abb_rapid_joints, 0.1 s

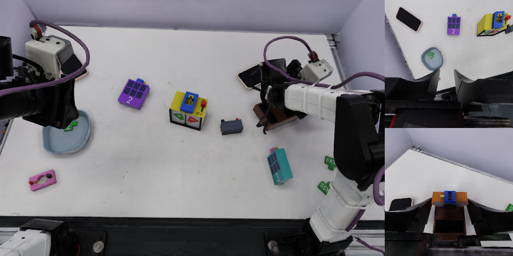R joints 11 114 66 -9 67 54, 433 -365 63, 40 -86 -33, -91 -42 1, 95. L joints -5 64 71 -58 7 11, 264 266 236, 62 -18 -77, -31 -95 -3, 42. Camera -2 8 698, 44 -3 -90, 0 -100 3
T_ROB_R: MoveAbsJ [11.2,114.4,66.4,-8.9,66.9,53.7], vmax, fine, tool0;
T_ROB_R: g_MoveTo 94.7;
T_ROB_L: MoveAbsJ [-5.3,63.7,71.0,-57.8,7.3,10.7], vmax, fine, tool0;
T_ROB_L: g_MoveTo 42.3;

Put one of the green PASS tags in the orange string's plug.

T_ROB_R: MoveAbsJ [12.7,112.9,68.6,-20.1,68.1,58.9], vmax, fine, tool0;
T_ROB_R: g_MoveTo 95.0;
T_ROB_L: g_MoveTo 42.1;
